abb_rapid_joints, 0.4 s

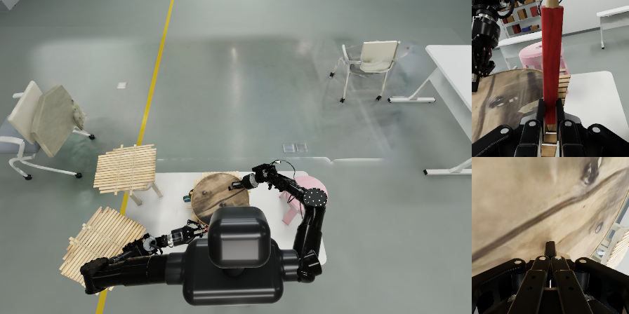R joints 78 -22 2 65 -44 43 0, 412 4 286, 5 73 -69, -29 67 68, 0. L joints 3 62 -40 -112 -27 -37 21, 191 116 311, 26 -96 -12, -94 -23 -24, 13. Camera -95 5 1431, 52 -3 -85, -2 -100 2
T_ROB_R: MoveAbsJ [78.0,-21.9,1.8,64.6,-43.7,42.8,-0.3], vmax, fine, tool0;
T_ROB_R: g_MoveTo 0.0;
T_ROB_L: MoveAbsJ [3.0,61.8,-40.1,-111.9,-27.3,-37.1,20.6], vmax, fine, tool0;
T_ROB_L: g_MoveTo 13.2;

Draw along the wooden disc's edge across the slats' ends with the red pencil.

T_ROB_R: MoveAbsJ [79.1,-21.8,-0.5,64.6,-43.1,42.3,-0.3], vmax, fine, tool0;
T_ROB_L: MoveAbsJ [-0.9,55.3,-38.5,-116.4,-23.6,-26.0,20.6], vmax, fine, tool0;
T_ROB_L: g_MoveTo 0.0;
